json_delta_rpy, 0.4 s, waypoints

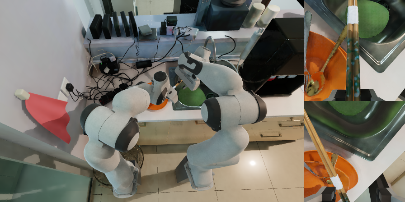R 486 -187 190, -21 41 -89, -90 -43 2, 45. L 434 -70 148, 16 -16 -97, -73 -68 -1, 13. Camera -143 48 1095, 50 -2 -87, -9 -100 -2

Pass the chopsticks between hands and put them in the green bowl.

{"right": {"position": {"x": -19.8, "y": 33.3, "z": -29.5}, "rotation": {"roll": -0.7, "pitch": -1.0, "yaw": -0.9}}, "left": {"position": {"x": -9.3, "y": 6.2, "z": 1.2}, "rotation": {"roll": -1.4, "pitch": -1.2, "yaw": -17.7}, "grip": 0.00}}
